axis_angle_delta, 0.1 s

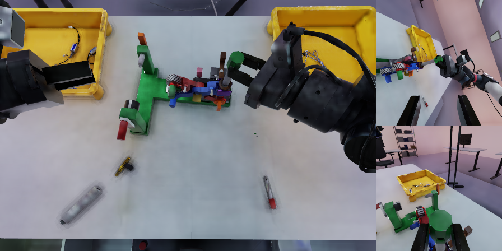R 375 -91 247, 57 79 -21, 81 -59 -1, 26. L 309 158 323, 37 -90 -22, -31 -34 89, 45. Camera 143 3 602, 29 0 -96, 1 -100 0

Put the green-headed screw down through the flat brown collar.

right position: 0.0 0.0 -0.3; rotation: 0.26 -0.76 0.60 0.1; gripper: 0.0
left position: 0.0 0.0 0.0; gripper: 4.5
